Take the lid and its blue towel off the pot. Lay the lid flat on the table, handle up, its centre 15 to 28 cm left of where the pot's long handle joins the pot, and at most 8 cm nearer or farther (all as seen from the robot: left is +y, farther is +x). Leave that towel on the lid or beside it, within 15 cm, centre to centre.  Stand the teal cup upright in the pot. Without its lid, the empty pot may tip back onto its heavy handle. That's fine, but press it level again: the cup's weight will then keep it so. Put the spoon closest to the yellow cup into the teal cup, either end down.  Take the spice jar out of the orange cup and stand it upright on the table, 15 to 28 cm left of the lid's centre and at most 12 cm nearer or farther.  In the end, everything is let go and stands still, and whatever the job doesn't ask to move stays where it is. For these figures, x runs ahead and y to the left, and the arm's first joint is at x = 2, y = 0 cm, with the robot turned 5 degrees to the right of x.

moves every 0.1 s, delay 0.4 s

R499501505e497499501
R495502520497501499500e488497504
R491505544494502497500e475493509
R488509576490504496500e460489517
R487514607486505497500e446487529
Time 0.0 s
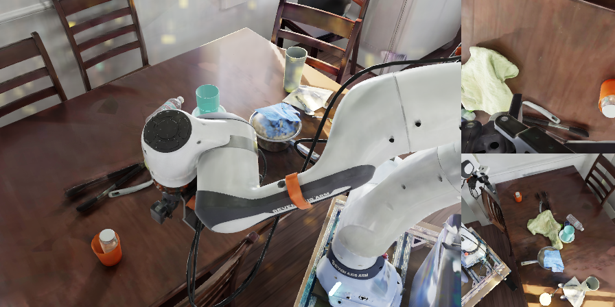C546 R475680384497593535440526425088e594593354

R494520634483507498500e437486543
R495517602486505499500e449489538
R507522614485506500500e449492548
R525527627485507502500e453496558
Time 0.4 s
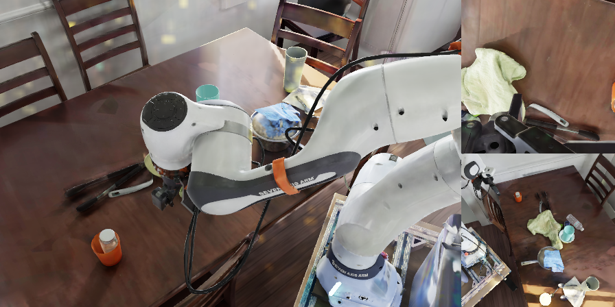C546 R475682397500595532438525426088e590591355

R521519599489505502500e466498546
R545526621489507503500e470501558
R568534630490508504500e476505567
R555526600493506504500e484505553
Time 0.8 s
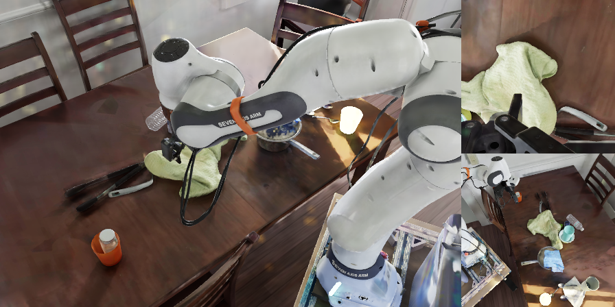C546 R477688433504598518433516428088e576588366

R579533607493507505500e489509559
R595537603494508505500e495512562
R572527576496506504500e498510546
R586530574497506503500e503512548
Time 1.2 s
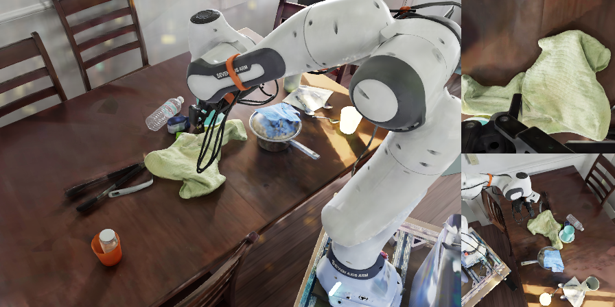C546 R494696468504600508427509433088e568588380

R587530563498506503500e508513546
R584528555499505503500e511513542
R566522541499504503500e510511533
R535513526500502503500e506508521
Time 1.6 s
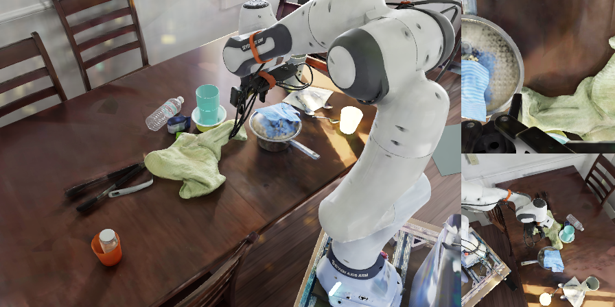C546 R522706496502600502421503439088e567591396

R508504515
R494498509
R492495507
R494495506
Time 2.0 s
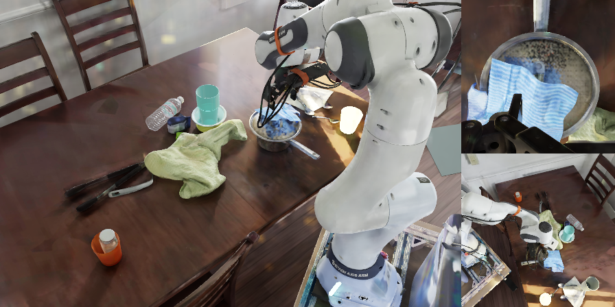C546 R548715510502600499417501444088e569594406

R496497505
R498499503
hold
hold
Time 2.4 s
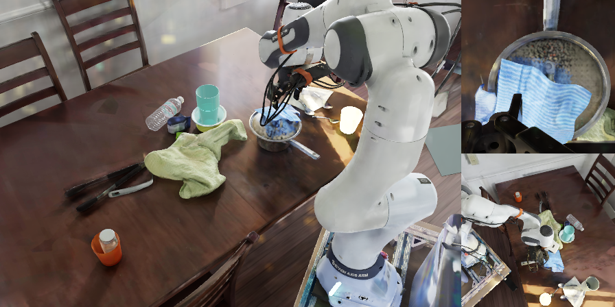C546 R549716512501600499417500445088e570595408

hold
hold
R507512495500499499483
R512522490500498500483
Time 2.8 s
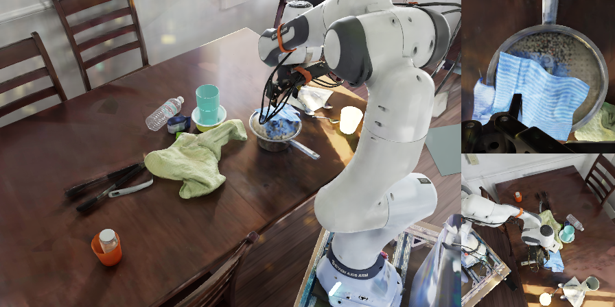C546 R548715513500600500417500444088e570595408

R518532485500498499467
R523538481500498499477
R524542481500498500469
R523544482500497500479
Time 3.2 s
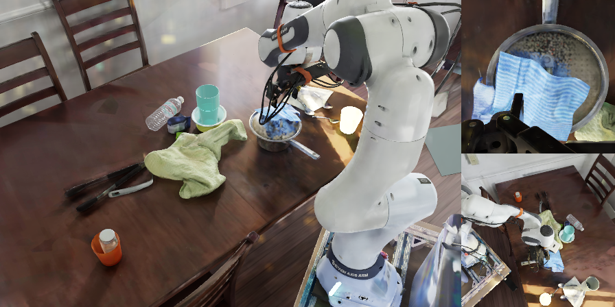C546 R548716513500600500417500444081e570595409

R518534486500498500487
R509535494500499500495
R502533500
R499528503
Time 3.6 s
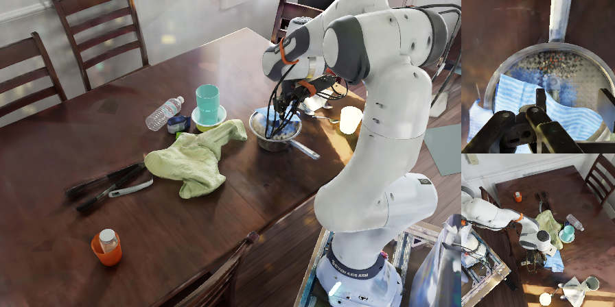C546 R553727509500600500419500442046e570596412

R494522508
R490514513
R488507517
R490503514
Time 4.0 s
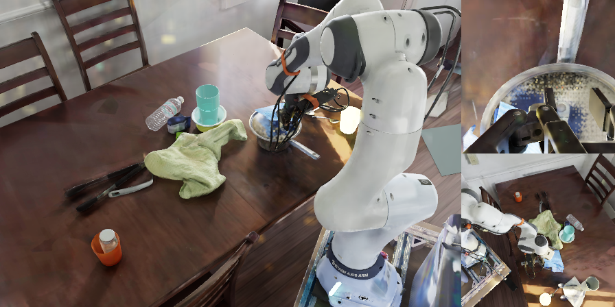C546 R555736508500600500419500441037e570598416

R491502513
R492501510
R492501509
R492500508
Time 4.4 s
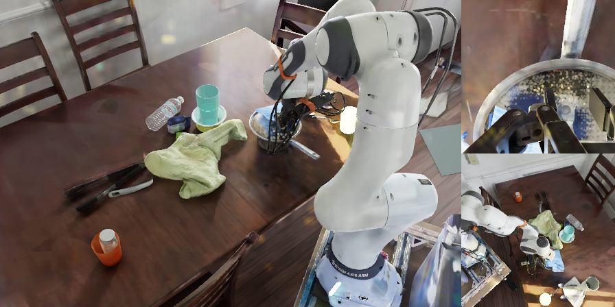C546 R553742511499600500420500440037e569602421

R492500507
R492500506
R493500505498502499500
R495500502498502499500
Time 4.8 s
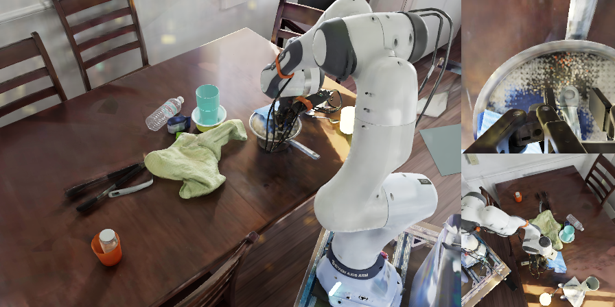C546 R551742514499600501420500439037e568603423

R497500500497502499500
R498499498497502499500
R499499497497502499500
R499499497498502499500
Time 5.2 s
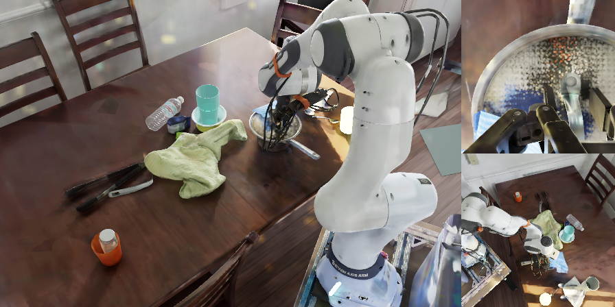C546 R549743517499600502421500439037e568604425

R499499496498502499500
R499499497
R500499498
hold
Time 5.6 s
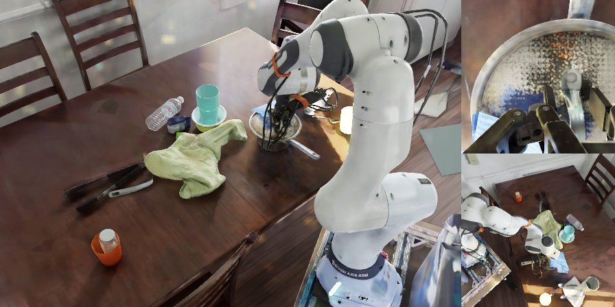C546 R549743517499600502420500439037e567605425

hold
R502499500
R502499500
R502499500
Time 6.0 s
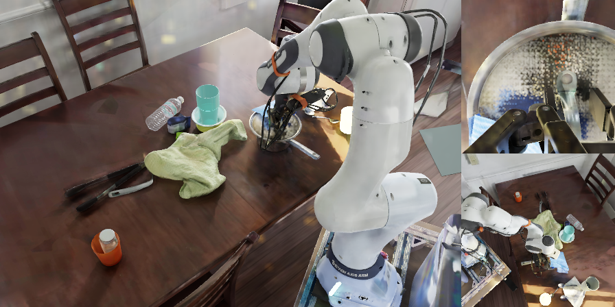C546 R548743517499600500419499441037e567605425

hold
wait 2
R501499499500500500463
R501499499500500500463
R501499499500500500465
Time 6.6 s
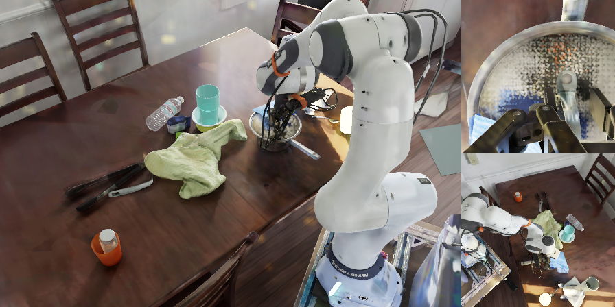C546 R548743517499600500419499441037e567605425

R501499499500500500474
R501499499500500500484
R501499499500500500487
R501499499500500500487
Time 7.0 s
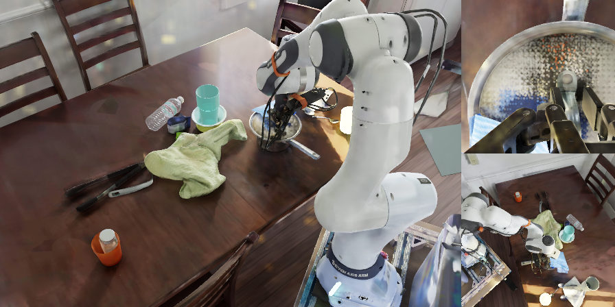C546 R549743517500600500420500441021e567605425

R501499499500500500487
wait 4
R500489500505499501490
R500478500510499501490
R499467501515499502490
R499460500519499503490
R499454498518499503490
R499452496516499503490
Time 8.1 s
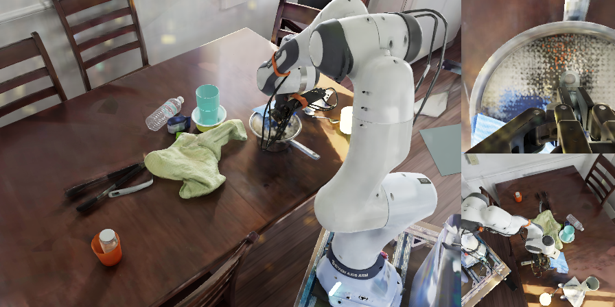C546 R549742517500600501419500441013e567604424

R499444495511499502490
R499436496507499501490
R496436485505496501490
R493439472503494501490
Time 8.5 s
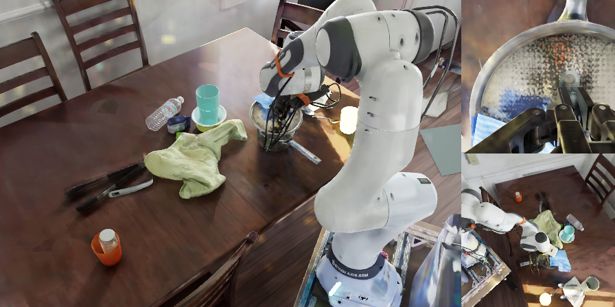C546 R549733518498599515420507441013e569599416

R488459451502490501490
R484477434501488501490
R480492423500486501490
R479499418500485502490
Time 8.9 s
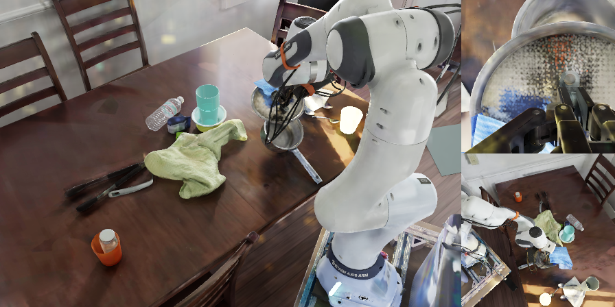C546 R549717517497598521420510441013e571593404

R479500419501485502490
R480498421502485503490
R481497423503485503490
R481497424503485503490
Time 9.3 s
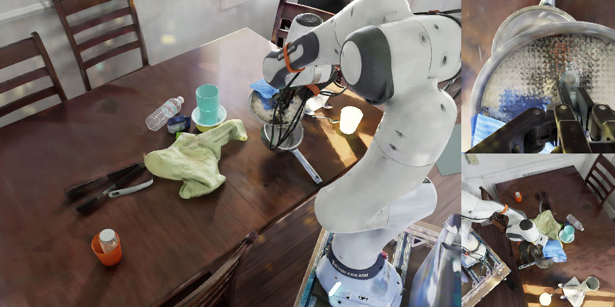C546 R546710500496598519427510433013e573589388

R482506429502486502490
R483515433500487501490
R487531449498490499490
R490544466496493498490
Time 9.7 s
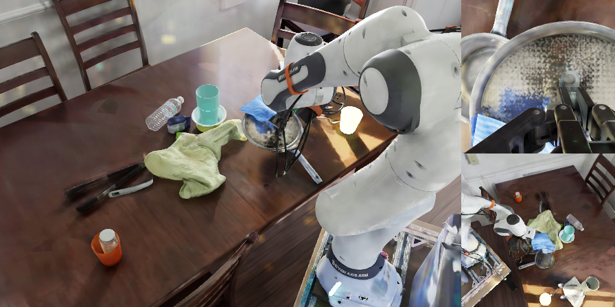C546 R541713477493598516437508423013e576588371

R492554485495496498490
R492561499495498498490
R491567507493499497490
R490572510492500496490
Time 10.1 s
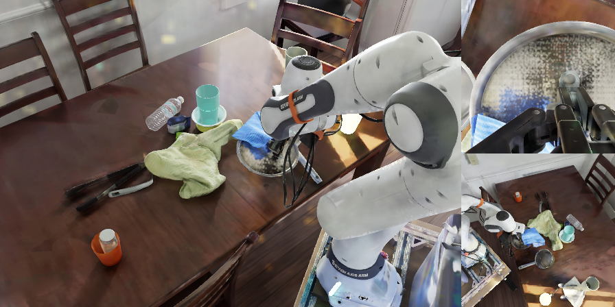C546 R538719456493599512446506416013e580589360

R490570513493500497490
R490567516495501498490
R490558517
R490550516
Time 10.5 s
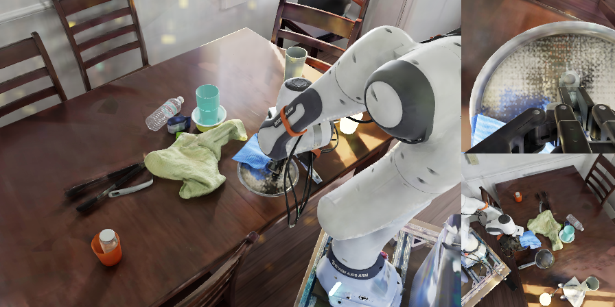C546 R539735451497600505449503414013e574588373

R491538515
R493529515
R493522514
R493519513503500502490
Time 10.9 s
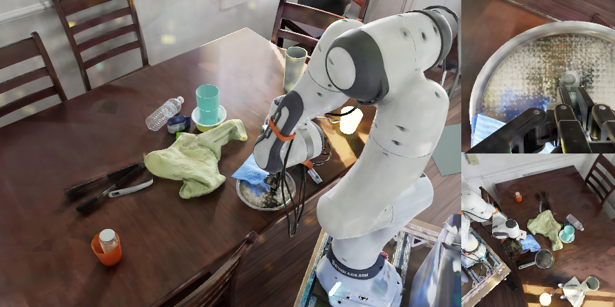C546 R538752450501600499449500414013e565591396

R493514512503500501490
R493510511503500501490
R492506510503500501490
R492503510503500502490
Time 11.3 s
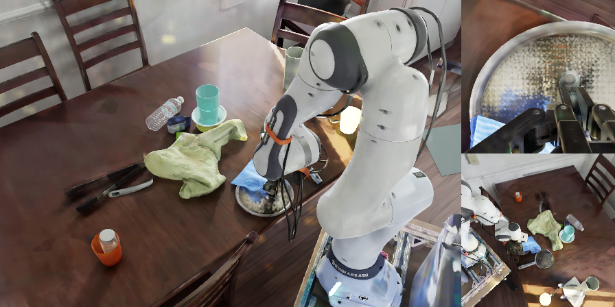C546 R538760451501600497449498414013e562596407

R493502510503500502490
R494502510503501502490
R495503508
R496503505
